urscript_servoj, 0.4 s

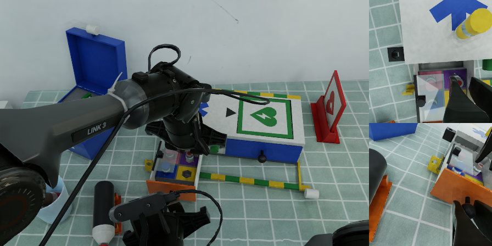R joints 78 129 -73 -80 60 111, 278 73 41, 89 -1 -46, 15 -94 30, 18. L joints -36 119 -89 7 51 -28, 379 33 66, 26 -8 -96, -26 -97 1, 21. Camera 10 22 557, 66 3 -75, 0 -100 -4
servoj([1.3555, 2.2481, -1.2661, -1.3936, 1.0437, 1.9286]) # right
rq_move(209) # right
servoj([-0.6328, 2.0815, -1.5511, 0.1148, 0.8840, -0.4897]) # left
rq_move(201) # left

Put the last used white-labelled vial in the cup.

rq_move(255) # right
servoj([-0.6303, 2.1053, -1.5422, 0.1129, 0.8760, -0.4870]) # left
rq_move(202) # left
